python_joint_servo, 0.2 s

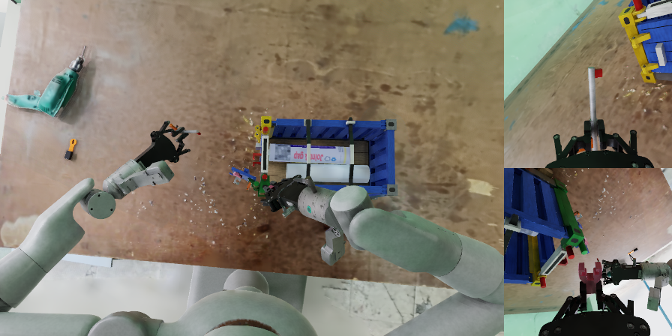R joints 103 44 -75 -115 -3 -57 64, 326 -1 312, 15 49 -86, -73 64 24, 12. L joints -89 93 118 -122 -42 -7 0, 435 236 174, 78 -54 -32, -62 -62 -48, 9. Camera 265 32 1150, 12 2 -99, 16 -99 0
right.servo_j([1.799, 0.766, -1.309, -2.003, -0.057, -0.998, 1.123])
right.gripper.move(0.012)
left.servo_j([-1.554, 1.630, 2.053, -2.122, -0.740, -0.125, -0.008])
left.gripper.move(0.009)

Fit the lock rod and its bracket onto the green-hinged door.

right.gripper.move(0.000)
left.servo_j([-1.485, 1.649, 2.144, -2.197, -0.692, -0.277, 0.179])
left.gripper.move(0.000)
